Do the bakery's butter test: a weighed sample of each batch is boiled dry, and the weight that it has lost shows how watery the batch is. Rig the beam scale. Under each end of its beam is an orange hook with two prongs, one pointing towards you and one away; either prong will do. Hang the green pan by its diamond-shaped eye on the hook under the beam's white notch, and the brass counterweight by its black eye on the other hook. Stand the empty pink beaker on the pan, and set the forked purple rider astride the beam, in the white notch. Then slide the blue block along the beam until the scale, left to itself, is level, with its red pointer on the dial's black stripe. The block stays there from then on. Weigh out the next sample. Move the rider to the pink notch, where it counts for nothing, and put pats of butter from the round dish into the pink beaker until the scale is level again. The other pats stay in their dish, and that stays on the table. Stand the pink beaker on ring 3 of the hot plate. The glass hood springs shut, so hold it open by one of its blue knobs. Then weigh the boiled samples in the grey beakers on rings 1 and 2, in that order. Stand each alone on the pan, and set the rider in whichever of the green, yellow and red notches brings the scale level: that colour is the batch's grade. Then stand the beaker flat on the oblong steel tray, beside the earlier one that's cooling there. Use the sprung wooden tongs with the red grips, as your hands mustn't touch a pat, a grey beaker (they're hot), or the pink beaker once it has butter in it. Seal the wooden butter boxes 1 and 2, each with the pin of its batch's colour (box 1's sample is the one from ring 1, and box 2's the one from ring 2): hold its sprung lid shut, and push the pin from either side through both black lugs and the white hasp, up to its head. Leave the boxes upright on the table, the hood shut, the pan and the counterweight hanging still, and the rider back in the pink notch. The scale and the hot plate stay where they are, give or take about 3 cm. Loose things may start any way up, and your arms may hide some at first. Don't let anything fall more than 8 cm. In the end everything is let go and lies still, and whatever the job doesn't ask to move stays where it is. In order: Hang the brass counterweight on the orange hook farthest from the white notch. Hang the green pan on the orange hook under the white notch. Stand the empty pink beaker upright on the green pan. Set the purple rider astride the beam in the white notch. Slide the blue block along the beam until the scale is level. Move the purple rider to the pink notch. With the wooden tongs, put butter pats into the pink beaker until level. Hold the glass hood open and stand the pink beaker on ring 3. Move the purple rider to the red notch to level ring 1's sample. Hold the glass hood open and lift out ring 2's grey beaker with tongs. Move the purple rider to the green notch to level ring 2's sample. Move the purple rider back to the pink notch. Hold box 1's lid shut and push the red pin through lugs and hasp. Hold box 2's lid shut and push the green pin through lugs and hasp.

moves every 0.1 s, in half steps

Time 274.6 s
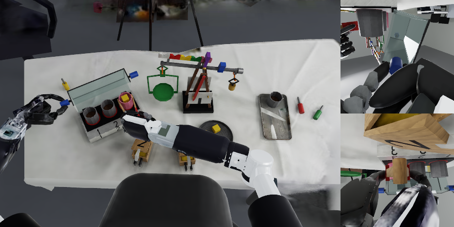C562 R465709360464556574409496458038e546675306 L412700368589500545455500589015e390657285

R504500500500500502520
R504500502500500500509
hold
hold
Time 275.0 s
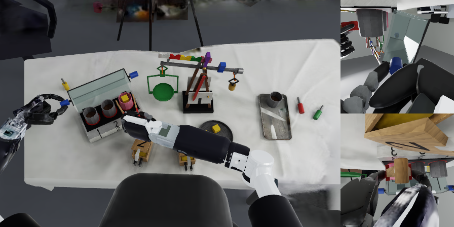C562 R466709360463556574409496458045e547676306 L412700368589500545455500589015e390657285

hold
R509486487
R518474473500496500500
R524470464498494500500
R526470464
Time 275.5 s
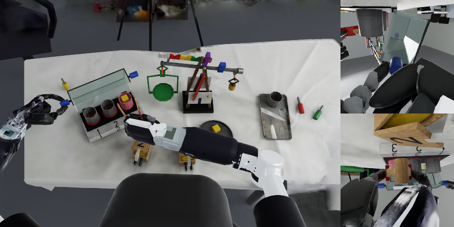C562 R469704354461557572410496456045e552675305 L412700368589500545455500589015e390657285

R497474458498490500500
R471480452498480500500
R447488451500474500500
R431494454500472500500
